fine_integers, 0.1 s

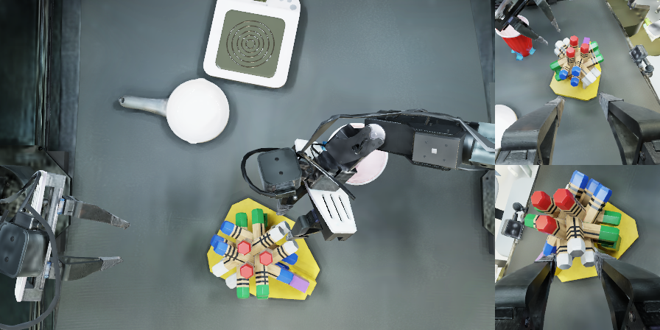R -32 -25 152, -55 52 -65, 83 28 -48, 37. L -52 200 257, -16 -83 -53, -98 19 0, 35. Camera 7 -5 863, 7 6 -100, 0 -100 -6
-3226,-2527,15163,-15067,-17150,-440,3741,-5224,20004,25729,14289,-17266,7894,3508

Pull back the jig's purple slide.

-4480,-3500,17306,-16617,-17148,-1066,3832,-5226,19997,25746,14298,-17248,7892,3632
